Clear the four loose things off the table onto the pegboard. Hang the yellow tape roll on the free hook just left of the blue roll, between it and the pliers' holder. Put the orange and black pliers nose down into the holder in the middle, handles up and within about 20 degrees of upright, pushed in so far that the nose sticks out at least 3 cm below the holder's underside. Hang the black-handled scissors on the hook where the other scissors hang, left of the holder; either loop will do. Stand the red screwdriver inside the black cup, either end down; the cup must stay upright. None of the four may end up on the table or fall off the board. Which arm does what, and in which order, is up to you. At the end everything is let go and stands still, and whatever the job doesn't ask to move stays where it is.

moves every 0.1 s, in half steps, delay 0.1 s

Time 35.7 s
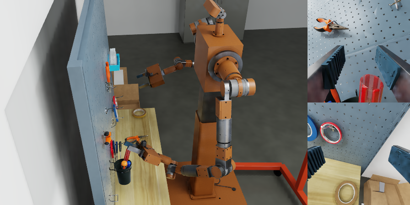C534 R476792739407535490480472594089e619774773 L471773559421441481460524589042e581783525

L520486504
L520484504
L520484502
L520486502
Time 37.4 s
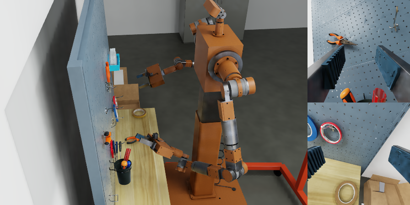C534 R475792739407535490480472594089e618775773 L485763560421442481460524589042e591781519

R482564514504504480500e464518498
R474588517505504474500e448524496
R470606521504504468500e434528497
R469618523504504462500e420530495
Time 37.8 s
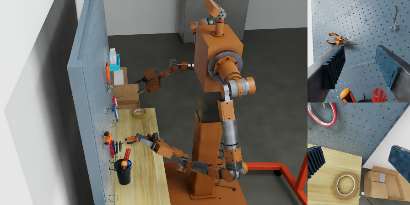C534 R471812743416554494477474594089e607779772 L485763560421442481460524589042e591781519

R473620525507504456500e408530494
R477616524505502452500e398526495
R484604520503502452500e394520494
R490590519505502452500e392514494
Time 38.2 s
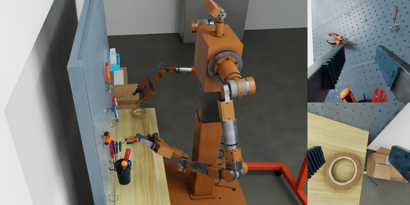C534 R468837747438578499471479594089e589784771 L485763560421442481460524589042e591781519

R496572516503500452500e390508494
R502552514501500452500e394500494
R507532511501500456500e400494493
R507516507500500462500e410490494
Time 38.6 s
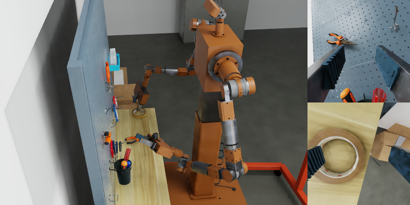C534 R471853751476597501465491593089e565785769 L485763560421442481460524589042e591781519

R508504505500498466500e422488495
R506494505499498472500e434486495
R504492502498500480500e452488497
R502494500499500490500e474494499
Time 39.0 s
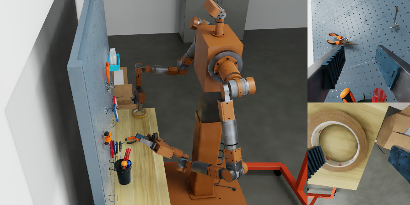C534 R473853752497600500463498593089e552784768 L485763560421442481460524589042e591781519

Re490498499
hold
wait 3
R493504505500500498492
R489508511500500498492
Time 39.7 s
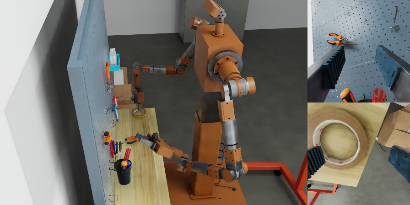C534 R473853753501600500463500593085e549783768 L485763560421442481460524589042e591781519

R491506509
R494510503500500500492
R494514501500500500492
R496512502
